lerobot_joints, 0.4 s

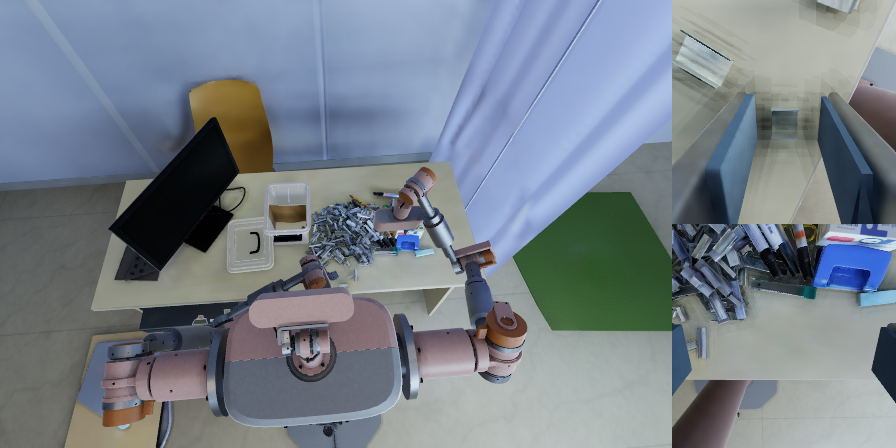R joints 152 -76 -116 -100 44 137 42, 435 -263 234, 18 -2 -98, -1 -100 1, 77. L joints -106 -106 159 -91 -10 101 -2, 337 -27 16, 6 -17 -98, -94 -34 0, 25. Camera -108 -50 1261, 50 -2 -87, -8 -100 -2
{"right_j1.pos": 151.7, "right_j2.pos": -75.9, "right_j3.pos": -116.2, "right_j4.pos": -100.0, "right_j5.pos": 43.9, "right_j6.pos": 137.5, "right_j7.pos": 42.5, "right_grip.pos": 99, "left_j1.pos": -106.1, "left_j2.pos": -105.5, "left_j3.pos": 158.6, "left_j4.pos": -91.0, "left_j5.pos": -9.7, "left_j6.pos": 100.8, "left_j7.pos": -2.4, "left_grip.pos": 33}

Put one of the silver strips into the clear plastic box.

{"right_j1.pos": 151.7, "right_j2.pos": -75.9, "right_j3.pos": -116.2, "right_j4.pos": -100.0, "right_j5.pos": 43.9, "right_j6.pos": 137.5, "right_j7.pos": 42.5, "right_grip.pos": 100, "left_j1.pos": -105.9, "left_j2.pos": -105.3, "left_j3.pos": 158.6, "left_j4.pos": -91.2, "left_j5.pos": -9.5, "left_j6.pos": 100.4, "left_j7.pos": -2.3, "left_grip.pos": 31}
